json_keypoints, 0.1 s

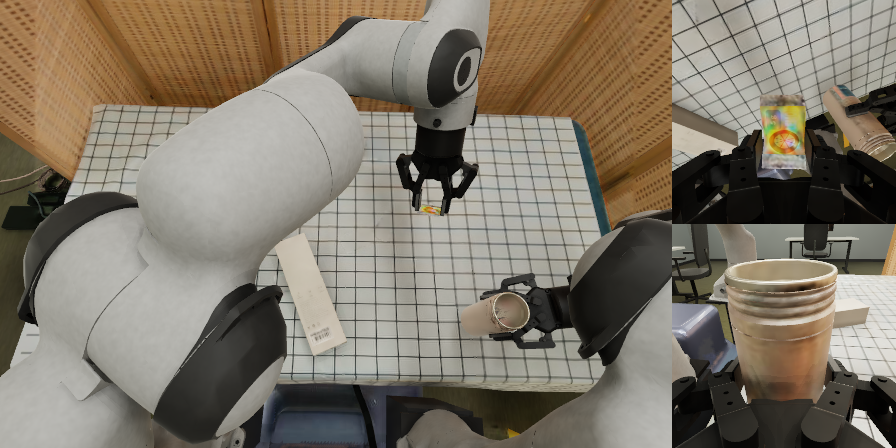R 251 -316 148, -14 94 -30, 99 15 0, 63. L 429 -178 263, -52 -8 -85, -27 -93 25, 37. Camera 149 -17 863, 36 1 -93, 5 -100 1
{"right": {"points": [268.4, -429.3, 184.8, 210.4, -322.4, 148.2, 292.3, -310.1, 148.2]}, "left": {"points": [492.2, -168.5, 365.0, 421.9, -204.8, 270.4, 437.0, -152.0, 256.0]}}

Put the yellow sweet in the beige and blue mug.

{"right": {"points": [268.4, -429.3, 184.8, 230.1, -319.5, 148.2, 272.5, -313.1, 148.3]}, "left": {"points": [475.5, -192.8, 381.1, 400.0, -213.3, 289.6, 402.9, -194.0, 285.0]}}
